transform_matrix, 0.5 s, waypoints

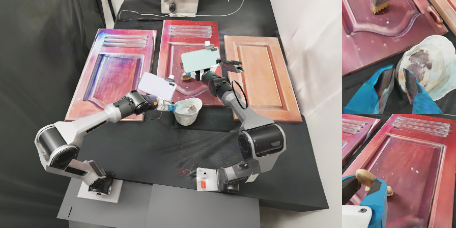R 485 -134 167, 82 19 -54, 23 -97 0, 25. L 322 -49 101, 46 -45 -76, -51 -84 19, 8. Camera -160 -35 883, 48 0 -88, -1 -100 -1
right matrix: 0.529 0.228 0.818 0.485 0.127 -0.974 0.189 -0.134 0.839 0.004 -0.544 0.167; gripper: 0.025
left matrix: 0.729 -0.508 0.458 0.322 -0.299 -0.839 -0.454 -0.049 0.615 0.194 -0.764 0.101; gripper: 0.008

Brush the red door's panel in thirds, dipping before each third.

right matrix: 0.551 0.229 0.802 0.505 0.133 -0.973 0.187 -0.138 0.824 0.004 -0.567 0.161; gripper: 0.000
left matrix: 0.730 -0.508 0.457 0.322 -0.299 -0.839 -0.455 -0.049 0.615 0.195 -0.764 0.101; gripper: 0.006
